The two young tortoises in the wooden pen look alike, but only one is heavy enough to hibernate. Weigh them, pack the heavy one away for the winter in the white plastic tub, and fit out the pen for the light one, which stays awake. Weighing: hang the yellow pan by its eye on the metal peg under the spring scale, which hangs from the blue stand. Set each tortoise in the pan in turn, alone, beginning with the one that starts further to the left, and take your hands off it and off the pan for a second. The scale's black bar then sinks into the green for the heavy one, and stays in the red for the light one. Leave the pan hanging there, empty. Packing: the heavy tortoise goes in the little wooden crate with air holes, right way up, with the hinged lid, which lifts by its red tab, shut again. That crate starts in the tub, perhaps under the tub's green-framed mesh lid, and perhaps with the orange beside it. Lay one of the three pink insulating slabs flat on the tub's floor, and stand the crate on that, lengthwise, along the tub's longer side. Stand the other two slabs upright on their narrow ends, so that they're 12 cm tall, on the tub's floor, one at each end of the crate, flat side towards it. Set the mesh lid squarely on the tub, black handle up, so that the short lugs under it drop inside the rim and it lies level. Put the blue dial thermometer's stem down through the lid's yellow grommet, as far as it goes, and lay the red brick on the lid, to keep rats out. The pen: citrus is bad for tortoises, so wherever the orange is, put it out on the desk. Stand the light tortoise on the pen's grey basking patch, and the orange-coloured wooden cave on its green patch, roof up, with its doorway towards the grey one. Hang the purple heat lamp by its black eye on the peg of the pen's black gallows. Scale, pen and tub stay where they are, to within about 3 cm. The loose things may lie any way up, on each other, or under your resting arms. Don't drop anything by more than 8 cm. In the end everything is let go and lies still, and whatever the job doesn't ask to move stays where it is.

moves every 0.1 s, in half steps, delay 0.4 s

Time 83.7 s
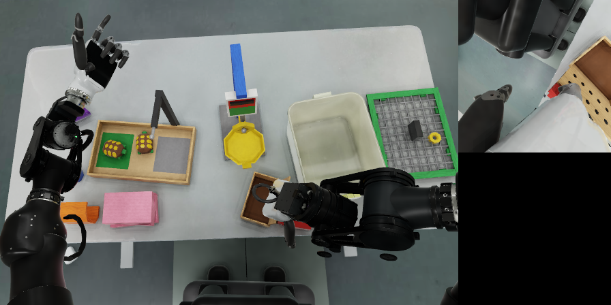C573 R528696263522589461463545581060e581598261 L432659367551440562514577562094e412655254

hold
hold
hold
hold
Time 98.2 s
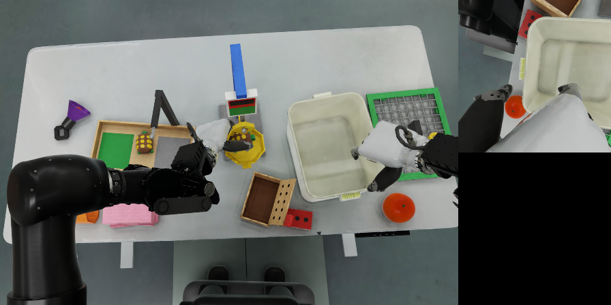C573 R568684291491598481472515595060e612593232 L502703315561577517440531574044e441612269

Le508494499
hold
hold
hold
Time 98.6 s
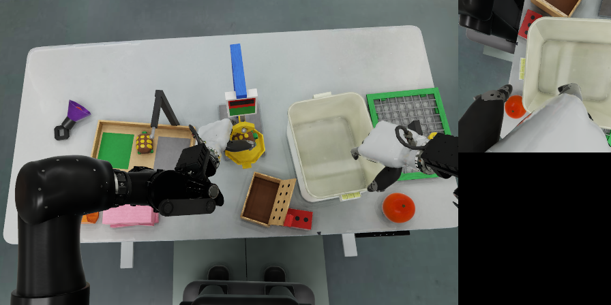C573 R568684291491598481472515595060e612593232 L503704315562576519440532573044e442613269

hold
hold
L498516502500496500490
L496528502500494500490
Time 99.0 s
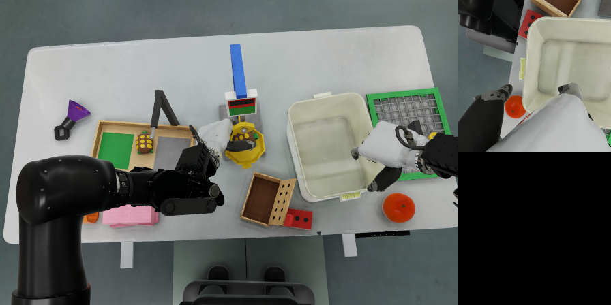C573 R568684291491598481472515595060e612593232 L504704315562576519440531573044e443613269

L494536498498494502490
L496528498
L498522500
L500518500
L500516498e482532503
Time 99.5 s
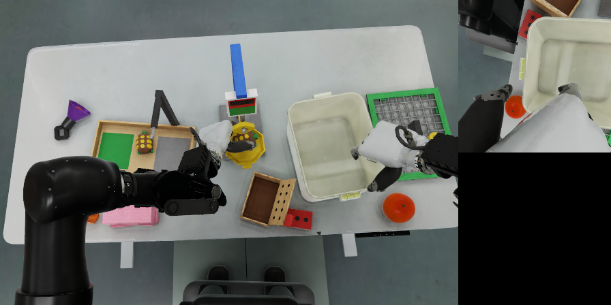C573 R568684291491598481472515595060e612593232 L503707315561576521437531571044e444616270

L500516496e480534503
L496520498
L496518500
L500510498500500500525
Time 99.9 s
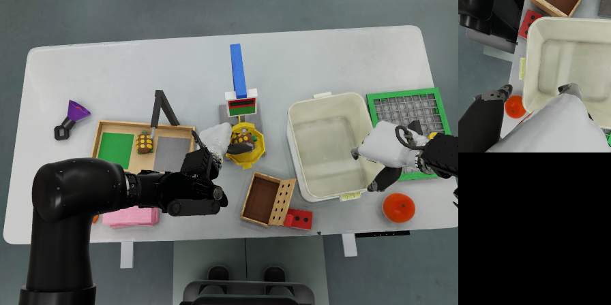C573 R568684291491598481472515595060e612593232 L504711315561577521438530572044e444620270

L500506498500500500525
L500502498500500500516
hold
hold
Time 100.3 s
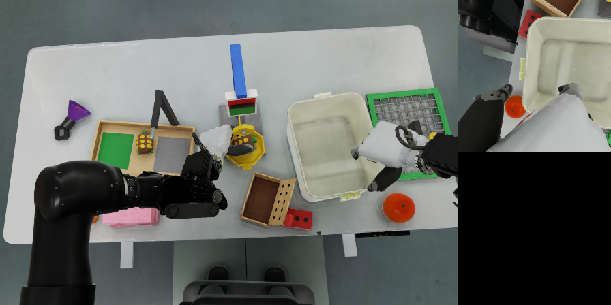C573 R568684291491598481472515595060e612593232 L503714315561577521437531571048e442624270

hold
hold
hold
hold
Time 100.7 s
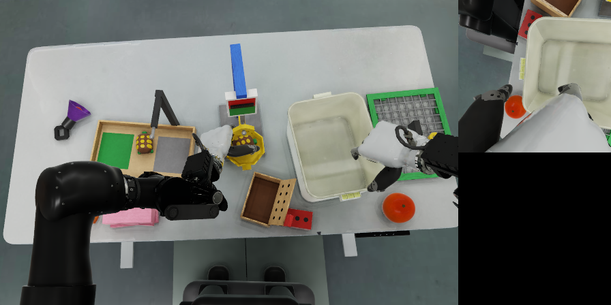C573 R568684291491598481472515595060e612593232 L503714315561576521437530571062e441624270

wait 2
L494482498
L486464497
L484452501
L484452501
L492470499
L498488502e504480498
Le508488499
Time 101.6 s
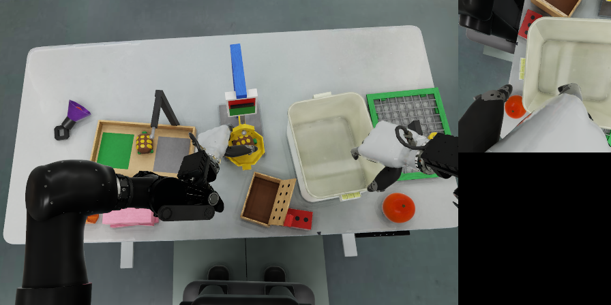C573 R568684291491598481472515595060e612593232 L501709314561577521437531571063e439621270

hold
hold
hold
hold
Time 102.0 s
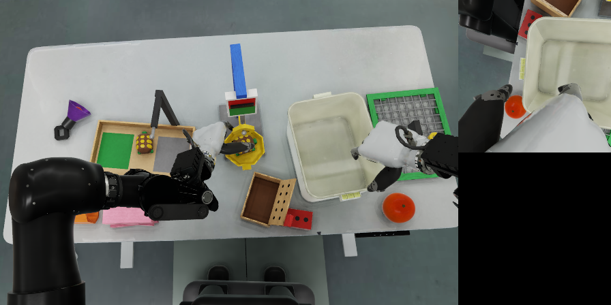C573 R568684291491598481472515595060e612593232 L500705314561576521437531571063e437617270

hold
hold
hold
hold
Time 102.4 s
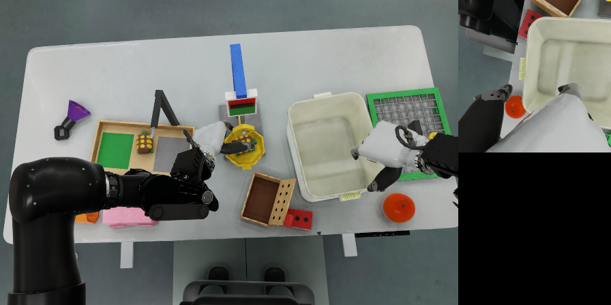C573 R568684291491598481472515595060e612593232 L500705314561577521437531571063e437617270

hold
hold
hold
hold
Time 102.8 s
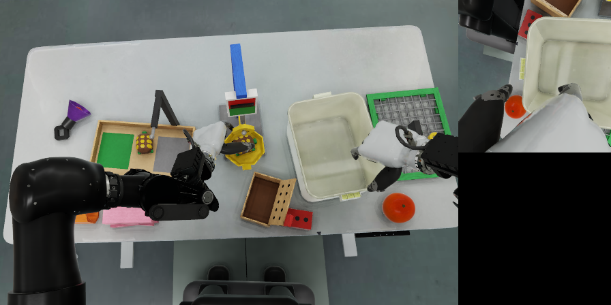C573 R568684291491598481472515595060e612593232 L500705314561576521437531571063e437617270

L488500497502508496500
L479502492504518494500
L462508493506524496496
L460510495510530497500
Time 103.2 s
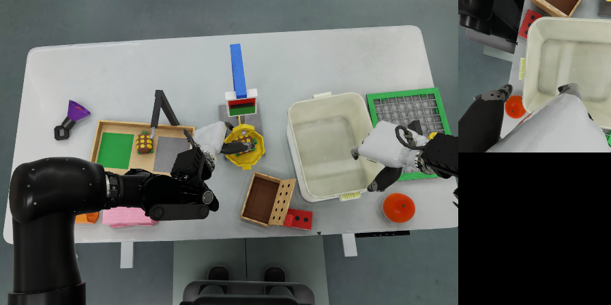C573 R568684291491598481472515595060e612593232 L500705314561576521437531571063e436617269

L462510497514530499500
L468512498518528503500
L484514499524524504500
L492516501530520502500e467552491
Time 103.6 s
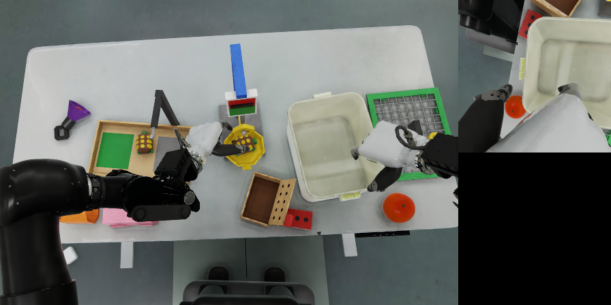C573 R568684291491598481472515595060e612593232 L496705313567573514453528584062e429617268

L502518498524512502500e461568489
L498520502512500501500
L504518502510500501500
L508514503512500501500e487550489
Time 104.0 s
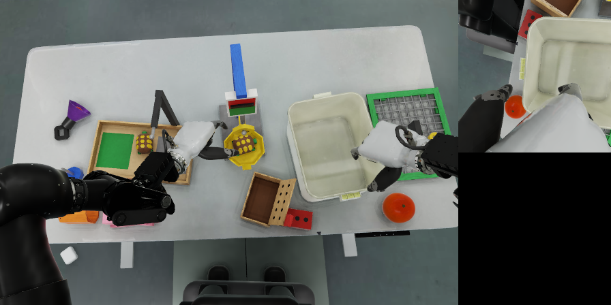C573 R568684291491598481472515595060e612593232 L493706313568572514471509595062e423621267

L508516501510500501500
L504516498508500503500
L502508498
L502504498e492512493
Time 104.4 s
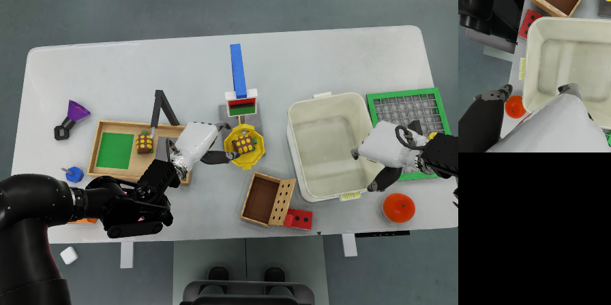C573 R568684291491598481472515595060e612593232 L494709315568571521472499596062e419631265

hold
hold
hold
hold
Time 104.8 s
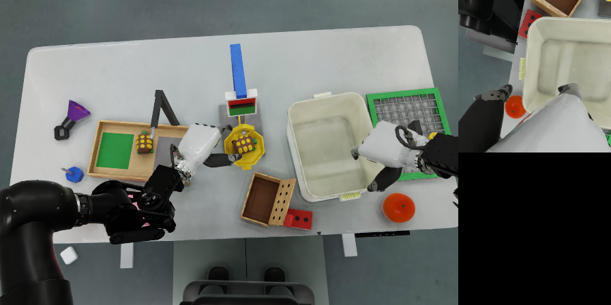C573 R568684291491598481472515595060e612593232 L495711314567571523472495596062e419636264

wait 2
L508510503
L516518503500502500500
L522520500e503536492
L518516501e495538488
L512516501
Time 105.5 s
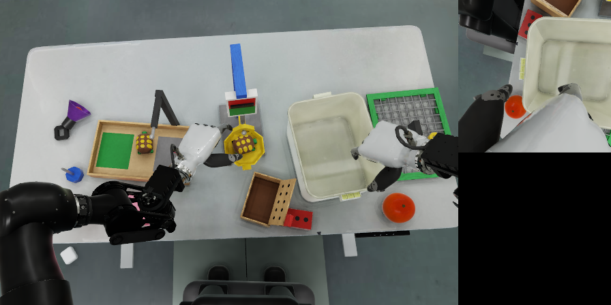C573 R568684291491598481472515595060e612593232 L495711315566571524471495596062e418638264

L512514501
L514512501
L514510501e497532486
L512510501e493536481
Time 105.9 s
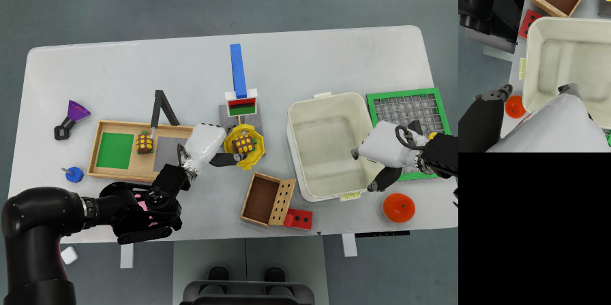C573 R568684291491598481472515595060e612593232 L498715316567571523472495596062e419643263

L504510498
L502506498498500498466
L504500498498502498466
L500502500500500500487
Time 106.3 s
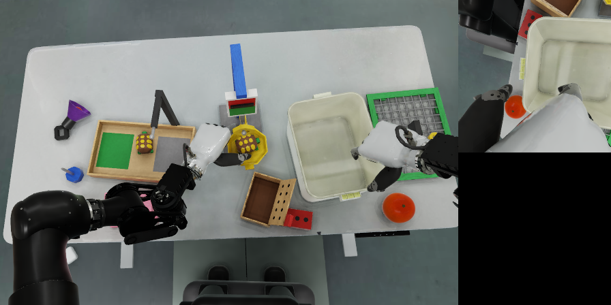C573 R568684291491598481472515595060e612593232 L500716316567571523473495596062e420647261

L500500500500500500490
L500500498500500500490
L502502498500500500490
hold
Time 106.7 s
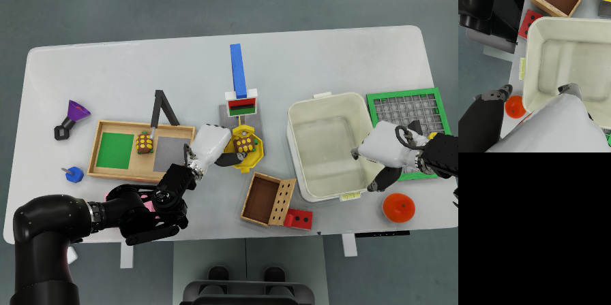C573 R568684291491598481472515595060e612593232 L500717316567571522473496596040e419649260

hold
hold
hold
L498472500
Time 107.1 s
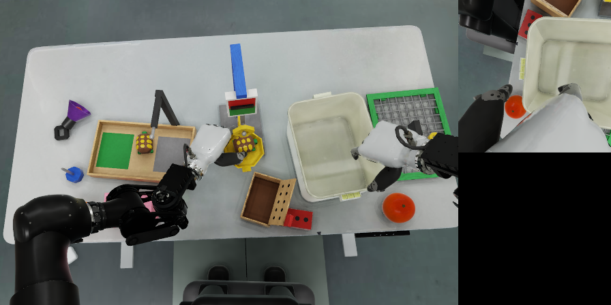C573 R568684291491598481472515595060e612593232 L501717316567570522473496596040e419649260

L496442498
L473430492500502494490
L449436482501502488490e420478464
L430462475499498490490e418492450
L428486469496494494490
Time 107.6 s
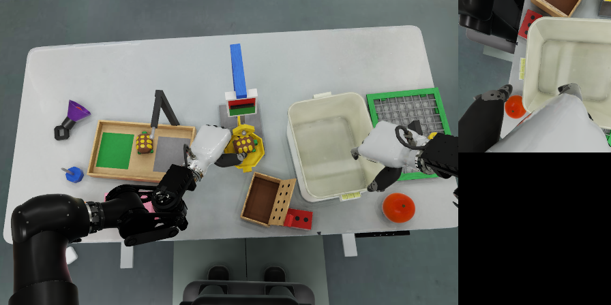C573 R568684291491598481472515595060e612593232 L500713315567571522473496596040e416647259

L428504473498492498490
L429512481500492498490
L427520491500490498490e458516449
L428522501502488498490e462524445
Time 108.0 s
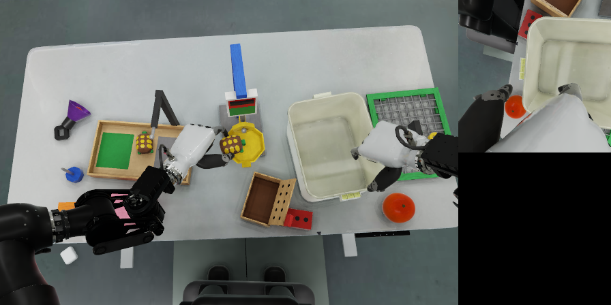C573 R568684291491598481472515595060e612593232 L489704310572567521473499596040e404643253

L425524510504484498490
L427524517506482498490
L428518519504480502490
L429516517500478506490e485518463
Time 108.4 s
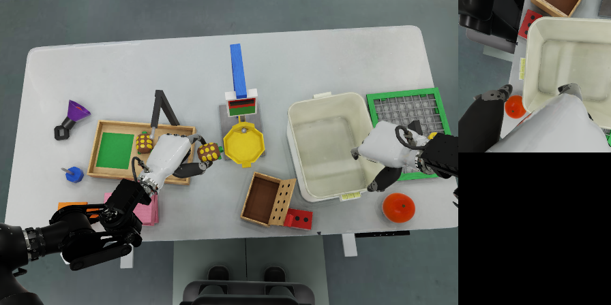C573 R568684291491598481472515595060e612593232 L476707308571565526467498594040e396643245

L433522517497474508490e489526465
L435534509493470508490
L466524503496482506490
L486524503498490504490
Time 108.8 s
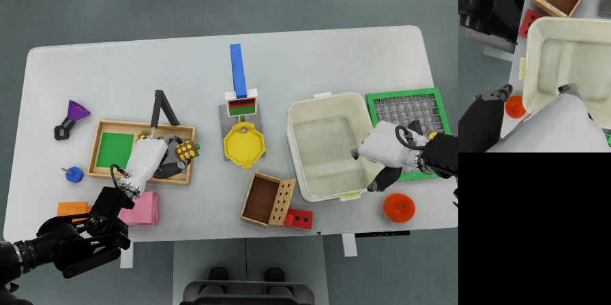C573 R568684291491598481472515595060e612593232 L462711311566565537455495589040e393646239

L490532503498490502490e511540481
L490536501498490502490e512546473
L492530499496490500490
L498524498
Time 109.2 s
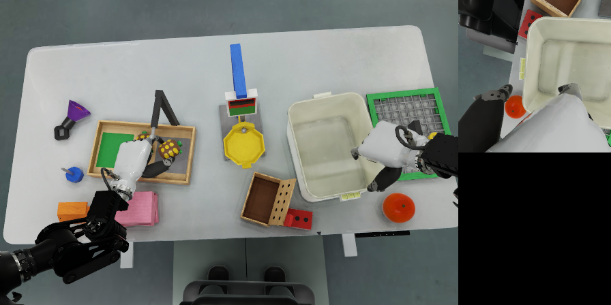C573 R568684291491598481472515595060e612593232 L453717313557569544442495582040e392651235

L500516502
L500516502e508530475
L502516500e508534471
L500518496
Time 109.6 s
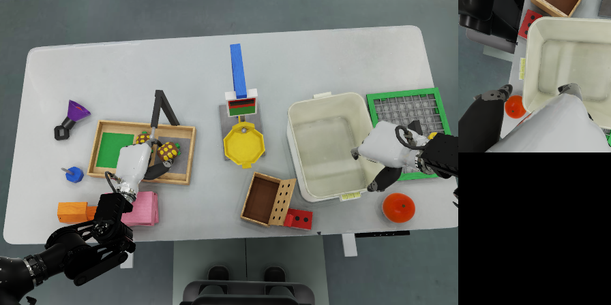C573 R568684291491598481472515595060e612593232 L451723312554571546438496578040e394657232

L500516498
L500508504
L500506502500500500525e505516484
L498506498500500500525e503514482
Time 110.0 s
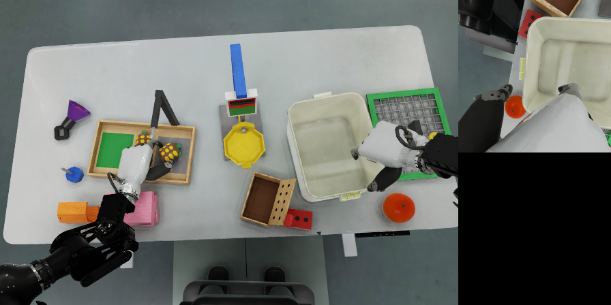C573 R568684291491598481472515595060e612593232 L451727312554571546438496578040e396661229

L498504496500500500515
hold
hold
hold
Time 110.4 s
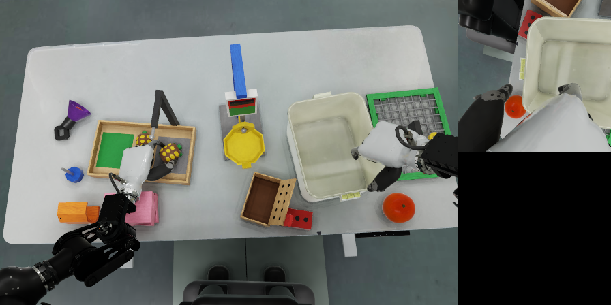C573 R568684291491598481472515595060e612593232 L451728312554571546438496579056e396663228

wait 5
L483480487
L468458476
L441450484498488500507
L428448495498478502507e469470462
L434472503500480502505e485490465
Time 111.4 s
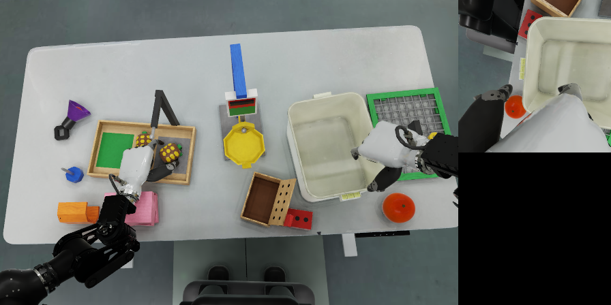C573 R568684291491598481472515595060e612593232 L451726312554570546439495579057e395662226

L448498502502486500500
L460510503502490500500
L472506504500492500500
L481510507500492500500e509520485
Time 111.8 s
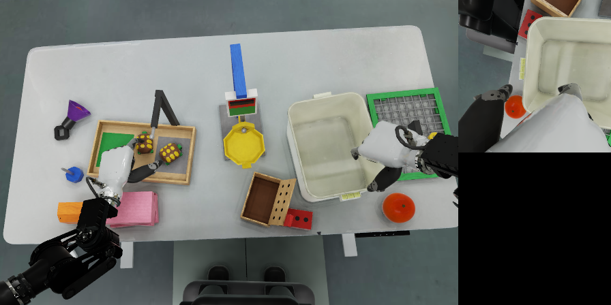C573 R568684291491598481472515595060e612593232 L439716310549571552431495572063e390656221

L487512511500492500500e515530483
L493518508498492498500
L493514508498494498500
L493512508498494500500
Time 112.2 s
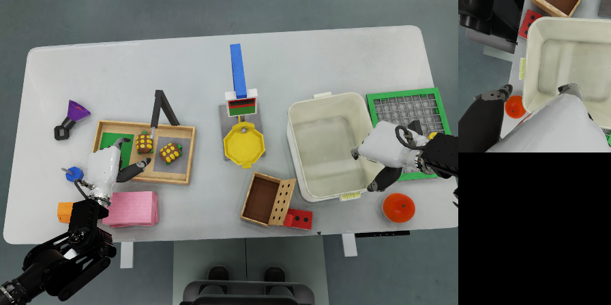C573 R568684291491598481472515595060e612593232 L432717312545570555427494568063e389657218

L493510510498492500500e515522493
L495508510500494500500e519526489
L498510504
L500508500
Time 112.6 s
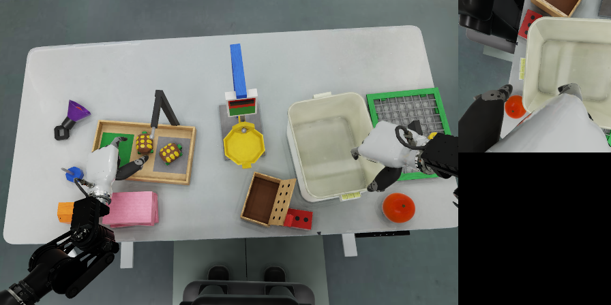C573 R568684291491598481472515595060e612593232 L431720313543571556423495564063e392661217

hold
hold
hold
L498496502498508502508
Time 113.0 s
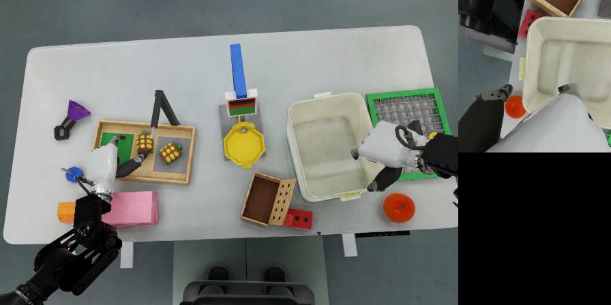C573 R568684291491598481472515595060e612593232 L430721315541571558422495562063e394664216

L494490502496516504508
L487488507495524508505
L489492511493528510500
L489496513491528509500
L491496513491530509500
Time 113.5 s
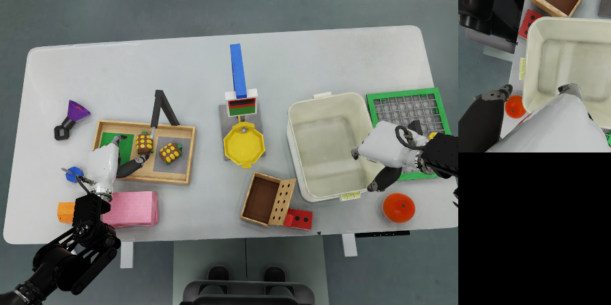C573 R568684291491598481472515595060e612593232 L430721314544572554426496567069e392662217

L501508514495520508500
L507518517498508506500
L519524511
L515514509500504500500
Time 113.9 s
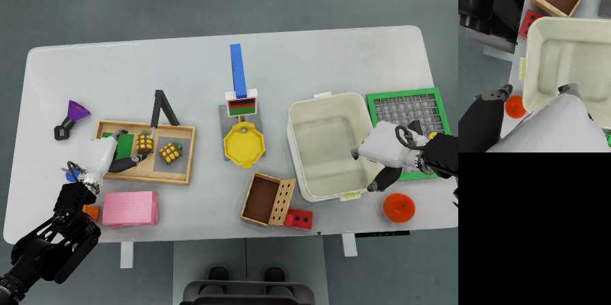C573 R568684291491598481472515595060e612593232 L429720316550577539442497582070e390658220

L514512505
L510512507
L510514507
L510512507
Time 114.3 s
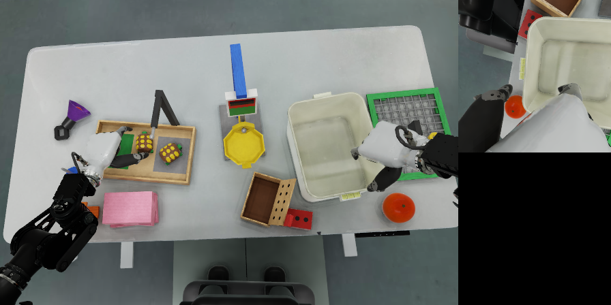C573 R568684291491598481472515595060e612593232 L431724319550579536446496584070e391658223

L510512505
L512512505
L508506503500500500469
L506502502500500500469
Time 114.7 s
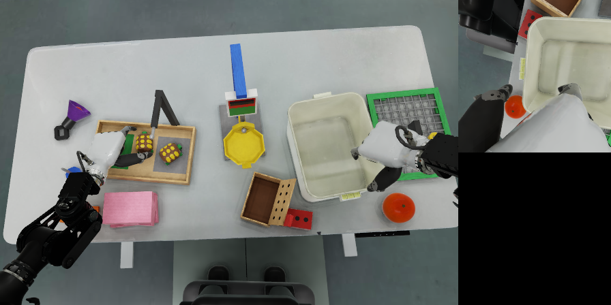C573 R568684291491598481472515595060e612593232 L432726320550579536446496584070e393660224

L502500500500500500485
L498504498498500502491
L498504498498500502491
L498504498498500502491
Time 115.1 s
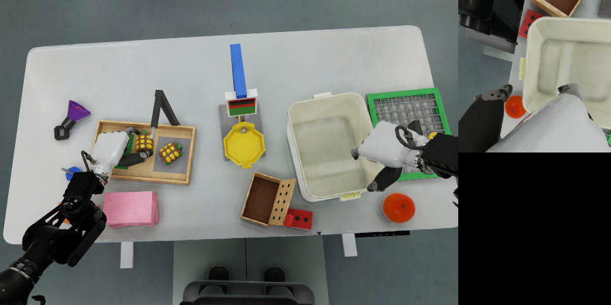C573 R568684291491598481472515595060e612593232 L434727321550579536446496584052e394661225

L498504498
L498504498
L498504498
L498504498
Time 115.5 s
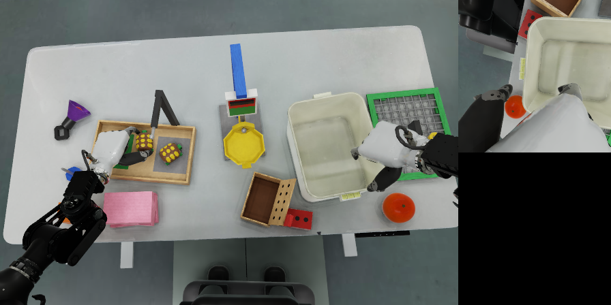C573 R568684291491598481472515595060e612593232 L434727321550579536446496584052e394661225

L498504498
L498504498
L498504496
L498504496
L502478494500504498490
L507452492502510498490
L529432486508516495490
L548428477513522493490
L556446470512518495490
L552460474510512497490
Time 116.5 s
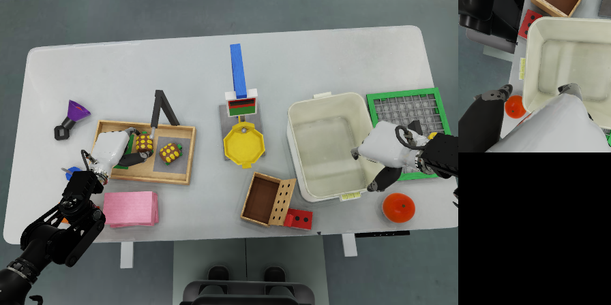C573 R568684291491598481472515595060e612593232 L435724319551579534449497586052e392659224

L560474472508512495490
L562480475508510495490
L566486475506510494490
L568486477506510494490
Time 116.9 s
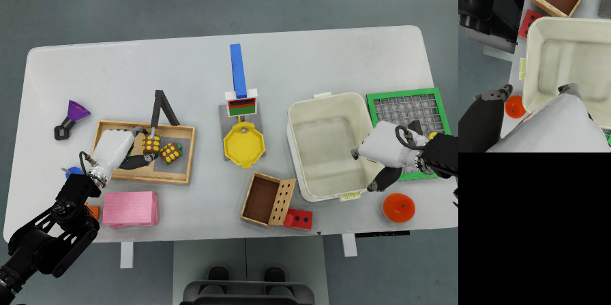C573 R568684291491598481472515595060e612593232 L445713314558575533459491591052e389655222

L569488483506510496490
L573490485506510496490
L575488494506508494490
L574488498504508494490
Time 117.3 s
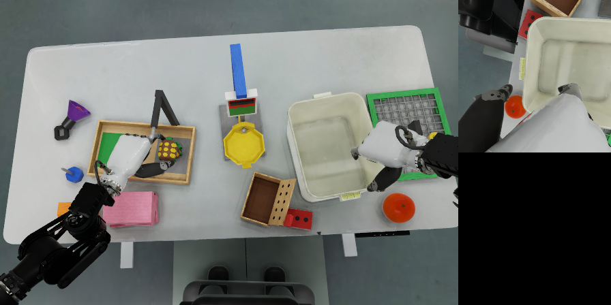C573 R568684291491598481472515595060e612593232 L457710309561572532466488593052e390657221

L574482504502508496490e526516534
L574476508502508496490e527514538
L573468513502506496490
L571466515
